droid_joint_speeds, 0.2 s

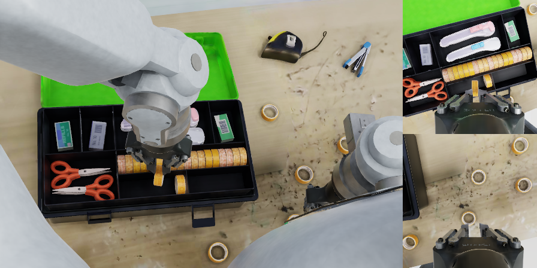R joints -21 29 -72 125 130 2 66, 185 -201 65, 0 0 -100, -28 -96 0, 21. L joints -37 -67 112 -116 -158 13 -36, 297 62 155, -2 -9 -100, -38 -92 9, 12. Camera 26 194 932, 37 -25 -90, -26 -95 16

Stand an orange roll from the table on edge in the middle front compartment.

[0.00, 0.00, 0.00, 0.00, 0.00, 0.00, 0.00, 0.78, 0.29, 0.25, -0.31, -0.04, -0.45, -0.55, -0.39, 1.00]
